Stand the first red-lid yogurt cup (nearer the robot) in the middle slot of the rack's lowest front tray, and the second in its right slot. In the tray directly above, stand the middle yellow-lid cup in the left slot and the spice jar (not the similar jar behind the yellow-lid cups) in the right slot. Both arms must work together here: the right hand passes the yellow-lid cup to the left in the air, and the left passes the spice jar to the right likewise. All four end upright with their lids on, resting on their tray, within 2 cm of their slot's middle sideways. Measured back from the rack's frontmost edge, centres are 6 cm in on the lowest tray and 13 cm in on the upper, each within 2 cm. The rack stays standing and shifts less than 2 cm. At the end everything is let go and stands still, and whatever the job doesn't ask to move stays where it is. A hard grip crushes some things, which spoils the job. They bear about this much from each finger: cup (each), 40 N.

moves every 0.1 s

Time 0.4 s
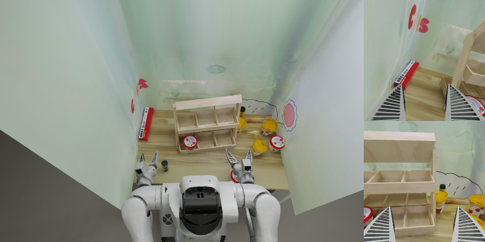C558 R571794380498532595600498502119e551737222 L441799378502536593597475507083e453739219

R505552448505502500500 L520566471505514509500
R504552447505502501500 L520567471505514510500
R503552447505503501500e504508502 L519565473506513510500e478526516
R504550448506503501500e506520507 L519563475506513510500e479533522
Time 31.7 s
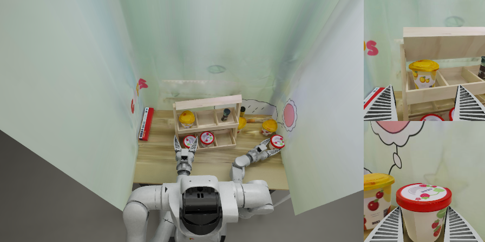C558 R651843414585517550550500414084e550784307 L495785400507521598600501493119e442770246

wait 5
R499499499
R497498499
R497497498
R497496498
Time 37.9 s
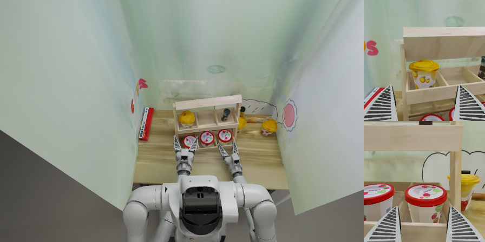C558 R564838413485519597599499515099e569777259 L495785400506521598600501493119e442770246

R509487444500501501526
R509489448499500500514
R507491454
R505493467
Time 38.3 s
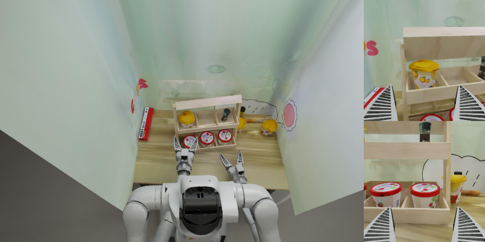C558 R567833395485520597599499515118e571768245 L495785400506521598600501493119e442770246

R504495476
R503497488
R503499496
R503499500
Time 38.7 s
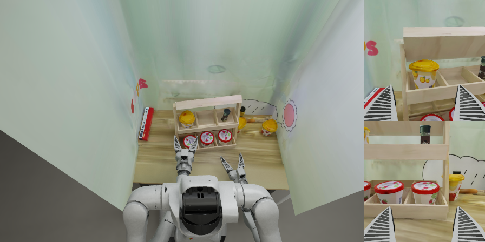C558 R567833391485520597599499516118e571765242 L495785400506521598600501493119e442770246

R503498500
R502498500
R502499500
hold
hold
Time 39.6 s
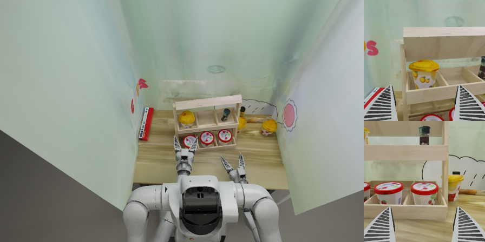C558 R568832391485520597599500515118e571765242 L495785400506521598600501493119e442770246

hold
hold
hold
hold
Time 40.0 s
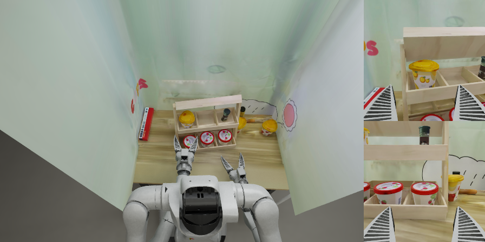C558 R568832391485520597599500515118e571765242 L495785400506521598600501493119e442770246

hold
hold
hold
hold
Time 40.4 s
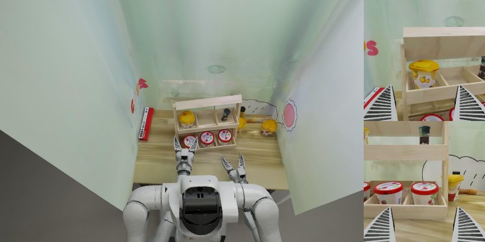C558 R568832391485520597599500515118e571765242 L495785400506521598600501493119e442770246

done
